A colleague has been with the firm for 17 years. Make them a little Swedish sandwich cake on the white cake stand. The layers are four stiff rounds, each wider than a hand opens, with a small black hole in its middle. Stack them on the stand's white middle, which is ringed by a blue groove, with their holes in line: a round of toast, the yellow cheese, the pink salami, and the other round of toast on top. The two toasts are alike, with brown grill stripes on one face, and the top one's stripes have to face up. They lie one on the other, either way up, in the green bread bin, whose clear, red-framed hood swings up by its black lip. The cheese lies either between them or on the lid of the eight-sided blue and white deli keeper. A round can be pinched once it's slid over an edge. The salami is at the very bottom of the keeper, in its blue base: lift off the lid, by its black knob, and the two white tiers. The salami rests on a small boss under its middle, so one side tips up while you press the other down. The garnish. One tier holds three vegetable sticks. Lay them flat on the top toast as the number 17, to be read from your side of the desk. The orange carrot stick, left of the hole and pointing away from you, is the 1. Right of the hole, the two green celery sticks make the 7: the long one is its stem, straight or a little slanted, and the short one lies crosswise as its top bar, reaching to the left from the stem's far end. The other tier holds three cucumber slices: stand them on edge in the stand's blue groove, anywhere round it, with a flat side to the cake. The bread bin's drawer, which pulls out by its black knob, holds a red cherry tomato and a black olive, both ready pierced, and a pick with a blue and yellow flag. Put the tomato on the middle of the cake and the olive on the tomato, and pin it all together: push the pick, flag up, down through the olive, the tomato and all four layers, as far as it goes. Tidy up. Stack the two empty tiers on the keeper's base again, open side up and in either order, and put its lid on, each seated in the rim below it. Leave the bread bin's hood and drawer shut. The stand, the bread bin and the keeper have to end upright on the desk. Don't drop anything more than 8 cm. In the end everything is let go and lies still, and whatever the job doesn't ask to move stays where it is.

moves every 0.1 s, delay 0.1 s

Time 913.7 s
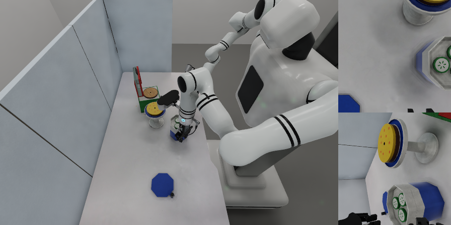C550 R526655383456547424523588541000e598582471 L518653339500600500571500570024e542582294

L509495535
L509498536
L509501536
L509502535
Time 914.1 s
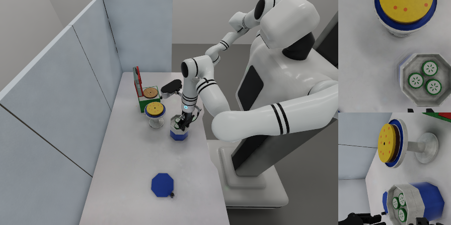C550 R526655383456547424523588541000e598582471 L521652353500600500571500570024e541580305

L507502523
L505502518e497490512
L504502517e496487512
L502500517
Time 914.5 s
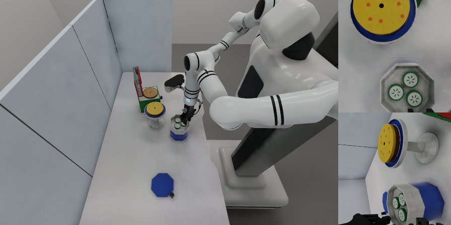C550 R526655383456547424523588541000e598582471 L524653363500600500572500570024e541578314

L502501513
L504502511
L503501509
L502501508e497490505
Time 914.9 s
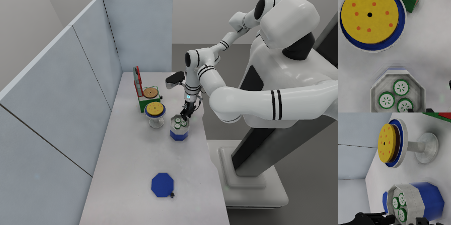C550 R526655383456547424523588541000e598582471 L525653368500600500572500570024e541575318

L502501507e496488504
L499498507
L499499506
L500500505
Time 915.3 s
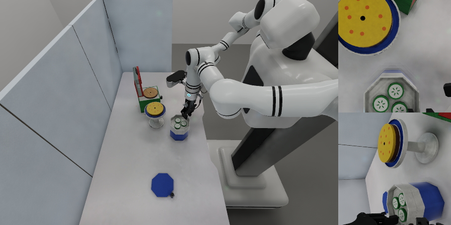C550 R526655383456547424523588541000e598582471 L525654370500600500572500570024e540572320

L502500504
Le498495500
Le498495500
L498499500
